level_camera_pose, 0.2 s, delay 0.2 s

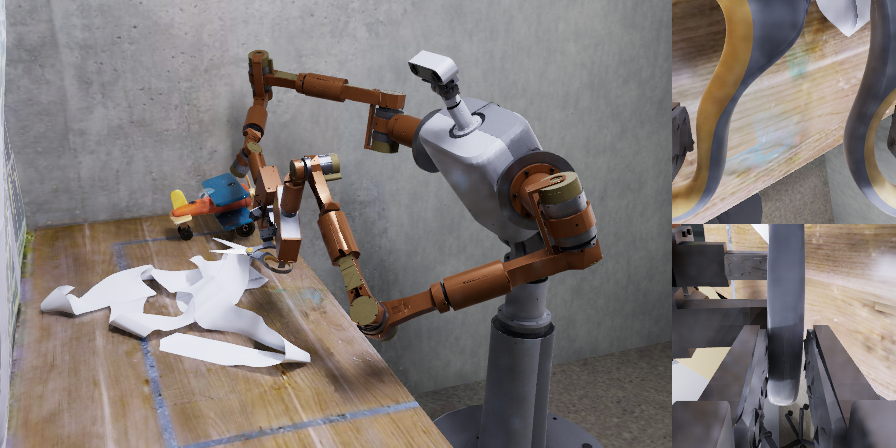R -139 639 1684, 28 52 -80, -18 85 49, 10. L -129 664 1627, -17 85 50, -11 -52 85, 58. Base. Camera 813, 0 34 94, 100 0 0
R465660671528552420482585549010 L468666657483585550489448585058 B500500500

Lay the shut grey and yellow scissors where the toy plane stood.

R465660671528552419482585549000 L467667654483585550500449586076
